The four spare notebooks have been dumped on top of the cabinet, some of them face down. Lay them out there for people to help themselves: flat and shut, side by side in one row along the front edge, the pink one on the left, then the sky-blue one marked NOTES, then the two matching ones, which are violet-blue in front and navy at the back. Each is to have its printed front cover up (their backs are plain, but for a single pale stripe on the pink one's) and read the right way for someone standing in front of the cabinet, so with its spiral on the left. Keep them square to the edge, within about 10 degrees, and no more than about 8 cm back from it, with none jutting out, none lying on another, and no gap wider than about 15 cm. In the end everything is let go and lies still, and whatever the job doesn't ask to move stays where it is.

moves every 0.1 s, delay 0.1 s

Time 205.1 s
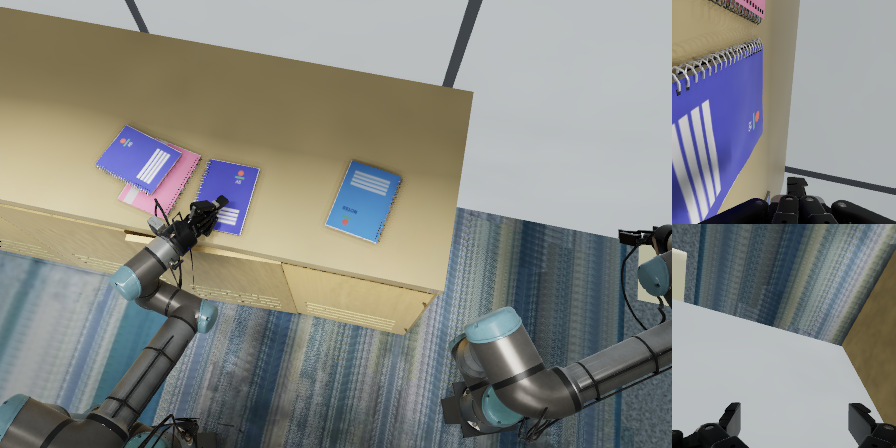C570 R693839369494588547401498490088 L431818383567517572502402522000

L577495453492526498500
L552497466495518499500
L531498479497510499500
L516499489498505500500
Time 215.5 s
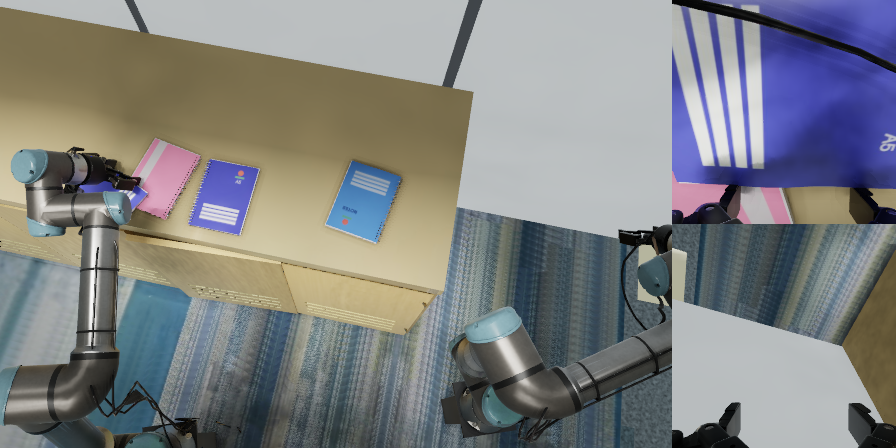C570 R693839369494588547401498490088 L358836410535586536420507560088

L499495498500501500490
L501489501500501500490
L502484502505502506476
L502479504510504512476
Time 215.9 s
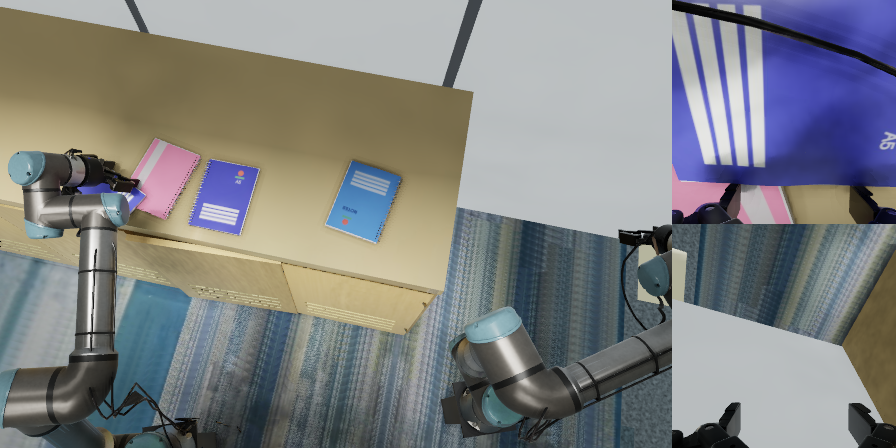C570 R693839369494588547401498490088 L357835409535586536420507560083

L502479505515505517470
L502476505519507521471
L502482504515505517484
L502487502511504512485
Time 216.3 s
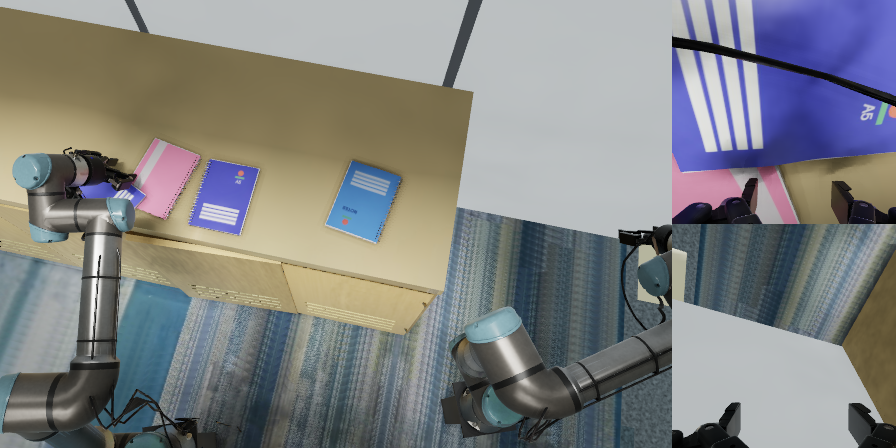C570 R693839369494588547401498490088 L358830410526586544423491563057

L502493501506502507500
L501496500503501503500
L501499500
hold
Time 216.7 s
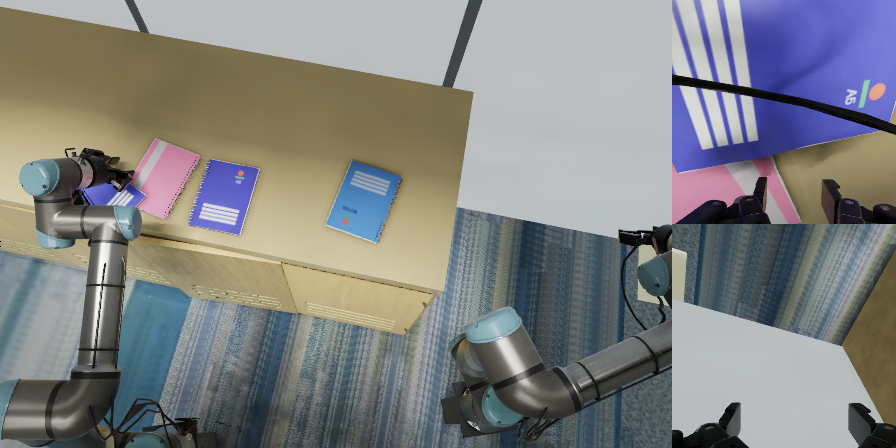C570 R693839369494588547401498490088 L358828411520585550426480564049

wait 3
L502499498501501502500
L505495491503502505500
L508490480506504509500
L512485467510506514500
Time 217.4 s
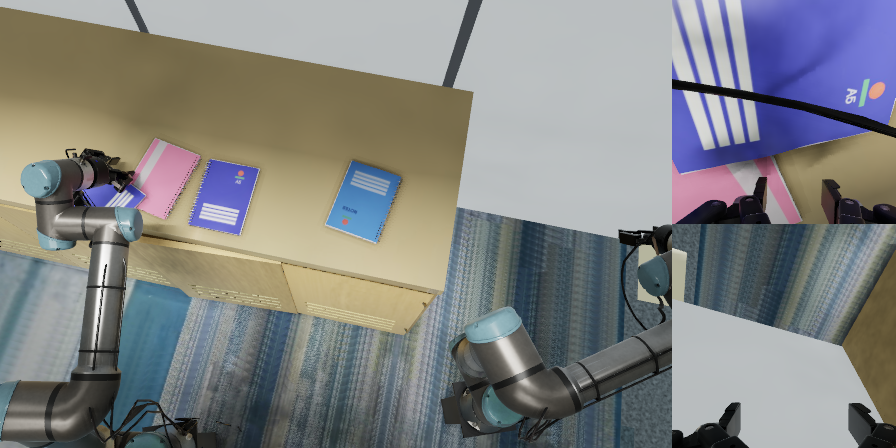C570 R693839369494588547401498490088 L358827410519584550427478564049

L514481453515508519500
L513479440519509523500
L510479428522509526500
L505481419524508528500
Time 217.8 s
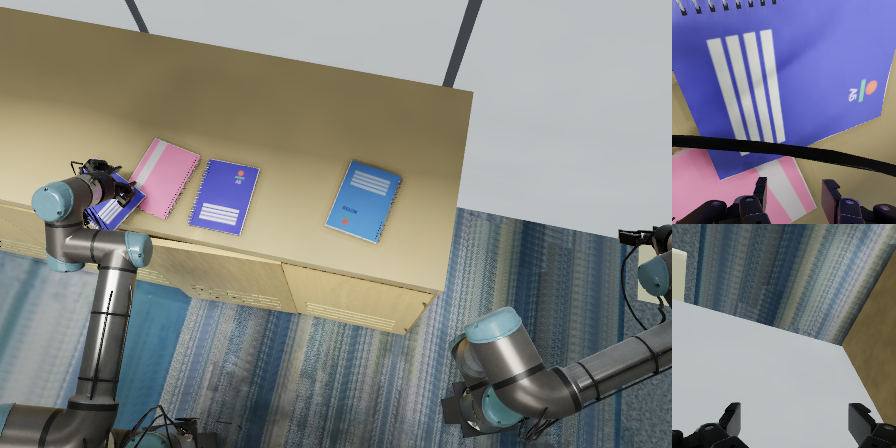C570 R693839369494588547401498490088 L362823400510580559435461565049

L499485414525507528500
L492491412525506527500
L486497414524505525500
L481503419522503523500
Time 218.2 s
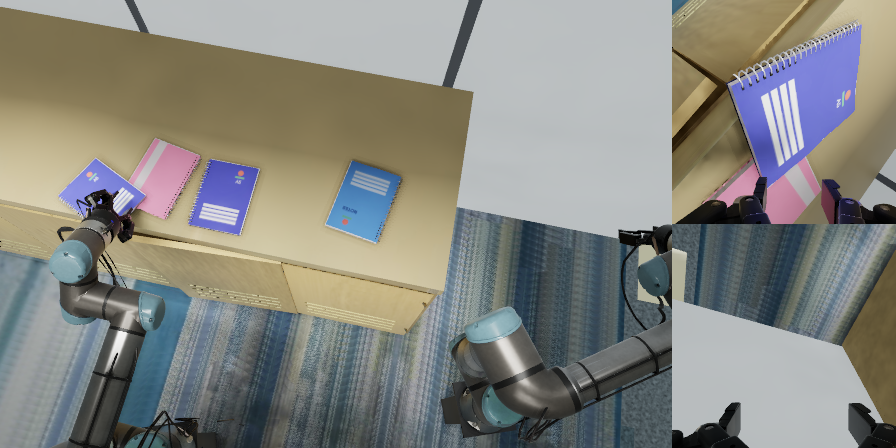C570 R693839369494588547401498490088 L363819380497568573452435558049

L479507428520502519500
L479509441516501516500
L483509457512500511500
L488507472508500507500
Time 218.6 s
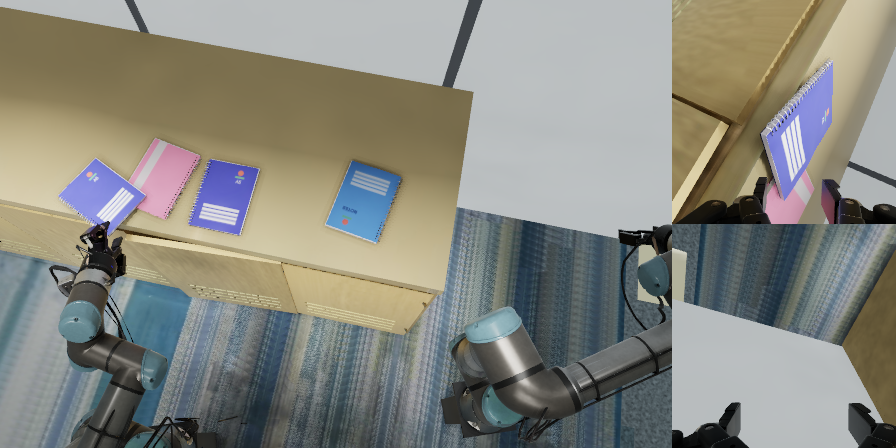C570 R693839369494588547401498490088 L358820362488553584466418547049

L493505484504500504500
L497503492502500502500
L499501497
hold
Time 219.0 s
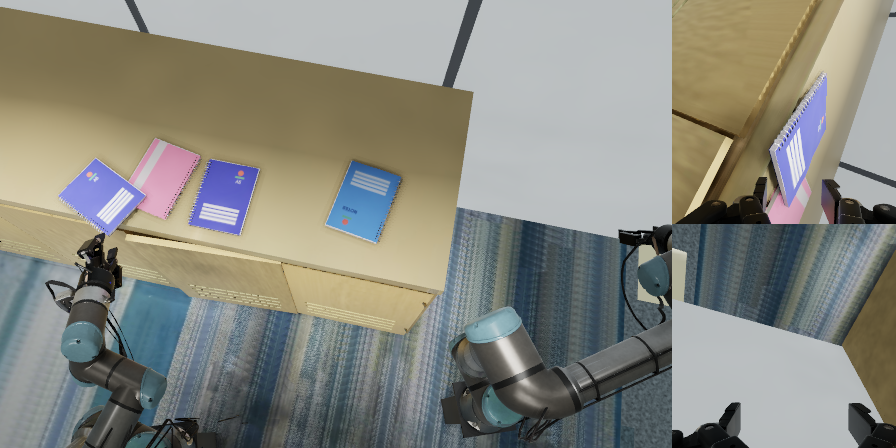C570 R693839369494588547401498490088 L356821356486548586470415543049

hold
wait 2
L499505502506498505500
L497510504512495510500
L496515506518493515500
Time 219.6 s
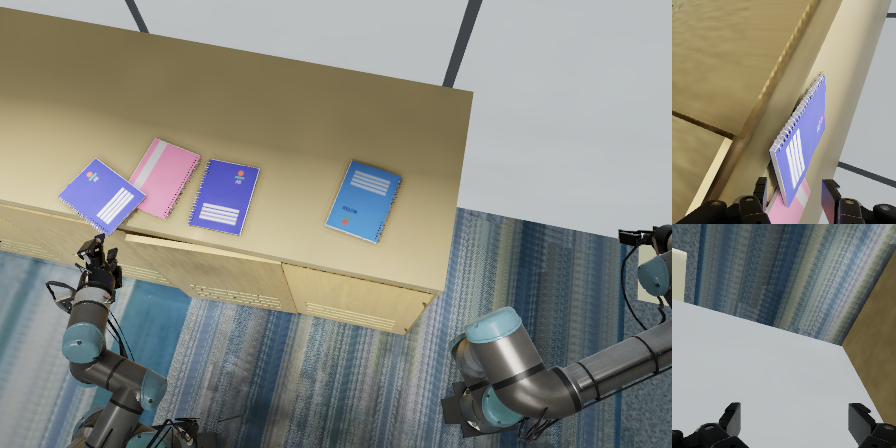C570 R693839369494588547401498490088 L356821356484547587471414541049

L496517507522491518500
L495519507523490519500
L495520506524490519500
L495520505524490520500
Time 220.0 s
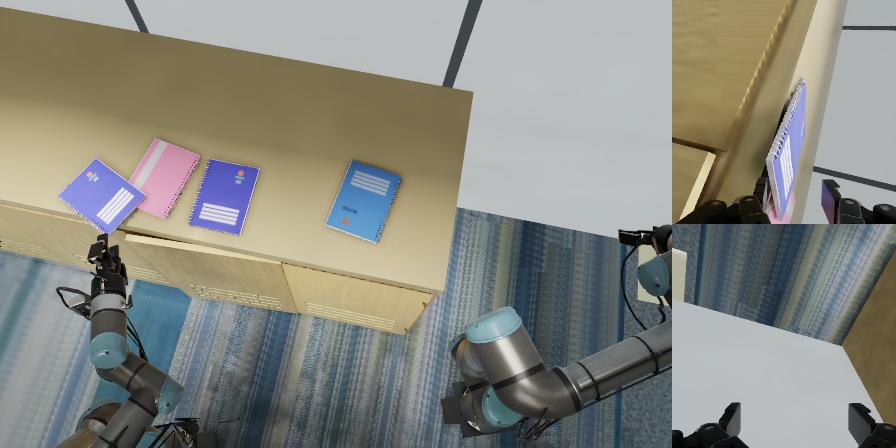C570 R693839369494588547401498490088 L355825359473528592482405524049

L495521505524490520500
L493520507518492515500
L492520510513494510500
L493517509508496506500
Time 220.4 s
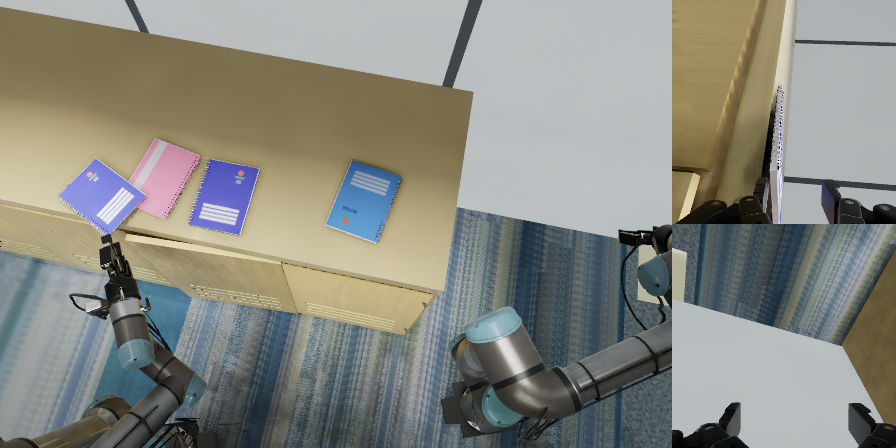C570 R693839369494588547401498490088 L355829361464506593496400505049

L492513513504498503500
L492509515
L492506518
L492504518
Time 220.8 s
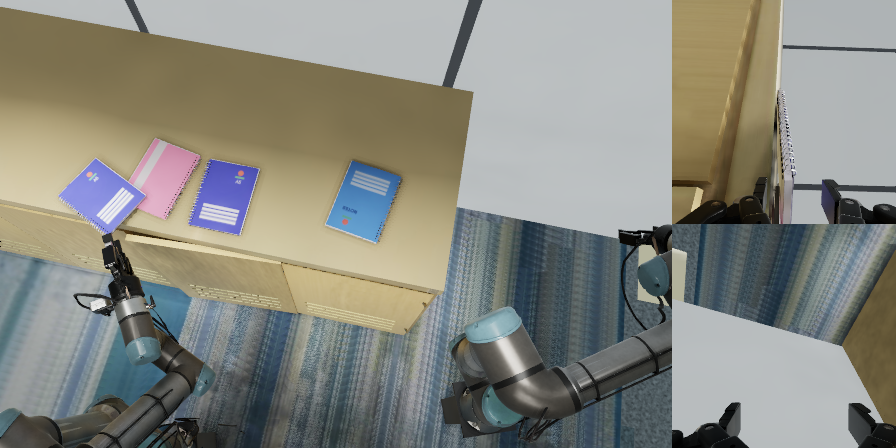C570 R693839369494588547401498490088 L353832364461500592500400500049

L493502517500500500485
L493501516500500500485
L494500514500500500485
L495500511
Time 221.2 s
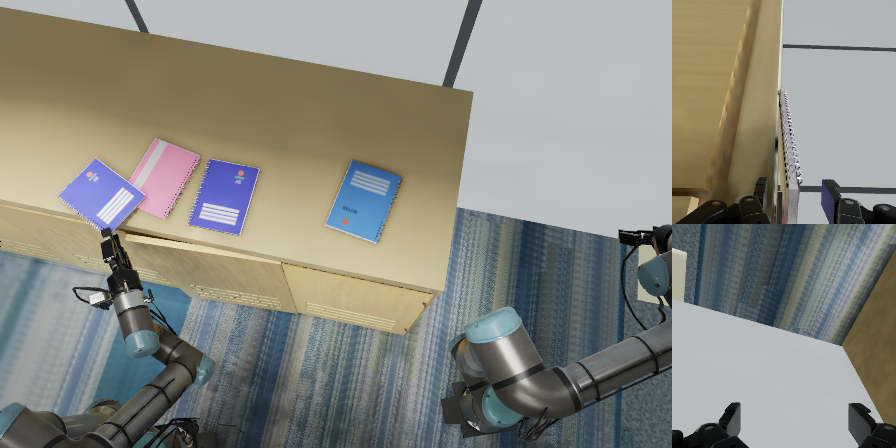C570 R693839369494588547401498490088 L351833368461500592500400500042

L497500508500500500466
L498500505500500500467
L499500503500500500467
L499500502500500500468
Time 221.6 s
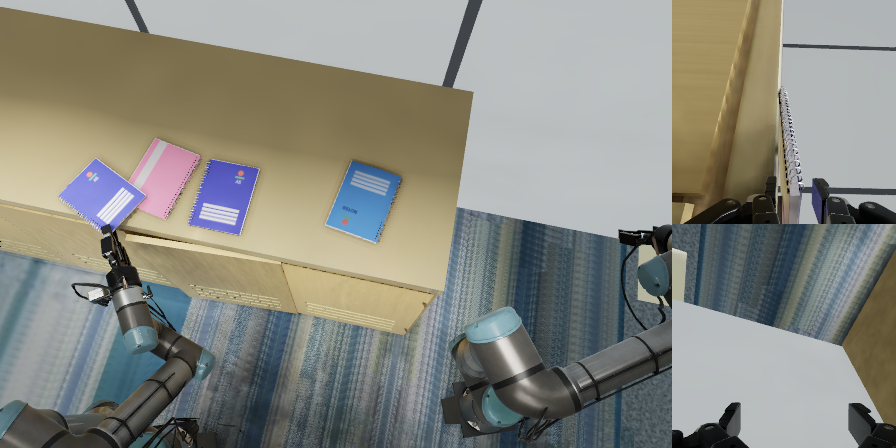C570 R693839369494588547401498490088 L350833370461500592500400500026

L499499501500500500483
L499499501500500500490
L500499501500500500490
L500494500500500500490
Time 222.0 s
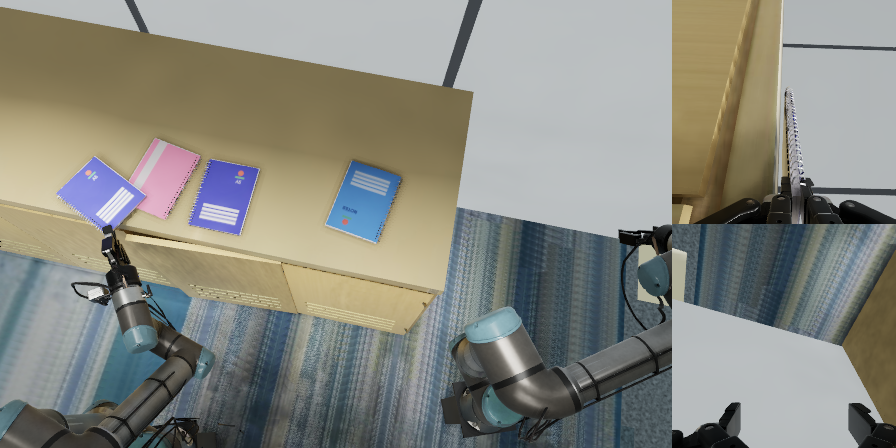C570 R693839369494588547401498490088 L350833370461500592500400500010

L500488500
L500482500
L500478499
L500476499
L500481499
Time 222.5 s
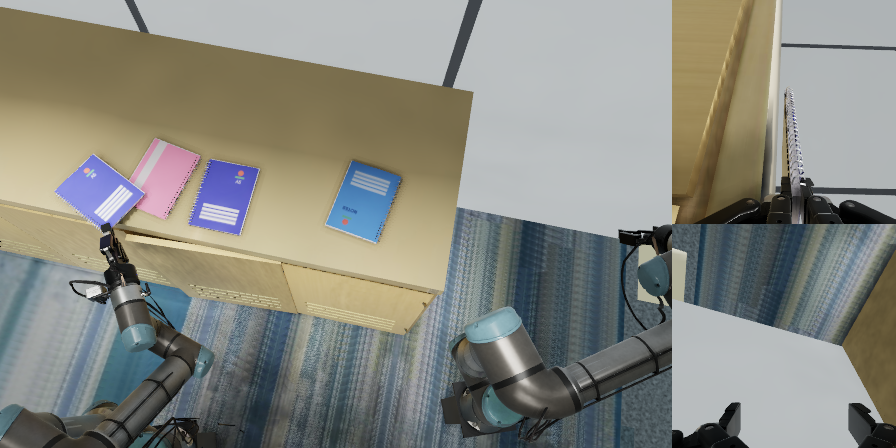C570 R693839369494588547401498490088 L350830371461500592500400500010

L500486499
L500492499
L500495499
L500497499
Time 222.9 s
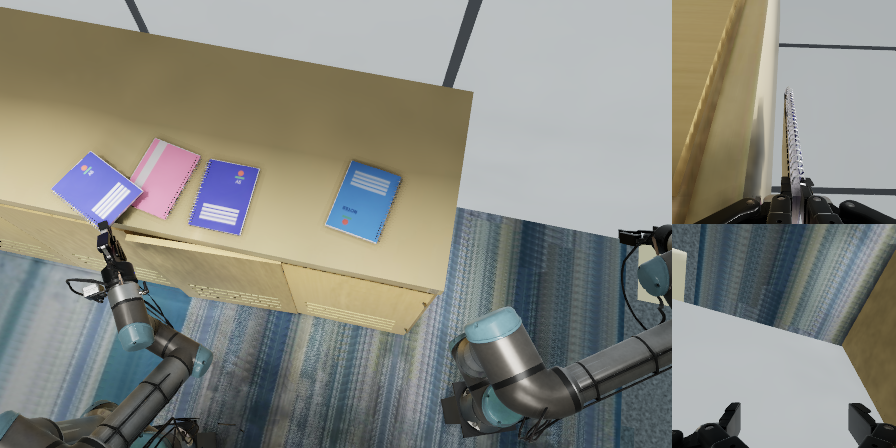C570 R693839369494588547401498490088 L350826371461500592500400500010

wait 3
L505499502500501500490
L520498508499506500490
L543496518498513500490
L571494527497522499490
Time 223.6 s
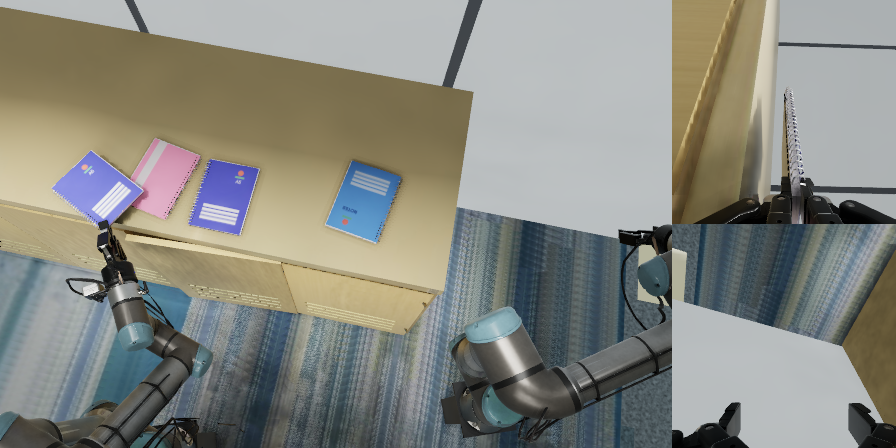C570 R693839369494588547401498490088 L351825371463500593500400501010

L599491532496531499490
L625491532494538498490
L603493524495532499490
L618493518493535498490
